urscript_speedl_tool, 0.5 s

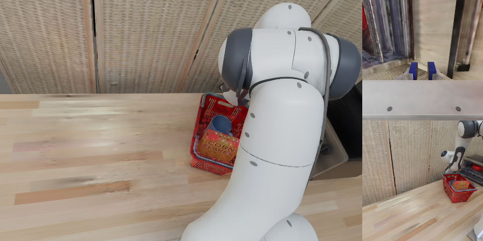R 482 695 671, 69 72 11, -71 70 -11, 17. Camera 806, 20 81 55, 97 -24 0

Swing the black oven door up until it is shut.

speedl(in_tool([0.001, 0.109, -0.033, -0.26, 0.00, -0.01]), a=5)
rq_move(198)
